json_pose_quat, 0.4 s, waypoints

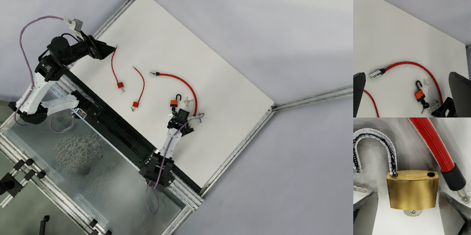R 278 -220 20, 23 -11 -97, -41 -91 1, 65. L 326 253 395, 95 -15 -28, 6 -79 61, 91. Camera 235 -235 1277, 6 5 -100, 66 -75 0
{"right": {"position": [0.278, -0.220, 0.020], "rotation": [0.030, 0.970, -0.206, 0.124], "gripper": 0.065}, "left": {"position": [0.326, 0.253, 0.395], "rotation": [0.247, 0.770, 0.212, 0.549], "gripper": 0.091}}

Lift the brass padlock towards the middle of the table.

{"right": {"position": [0.278, -0.221, 0.017]}}
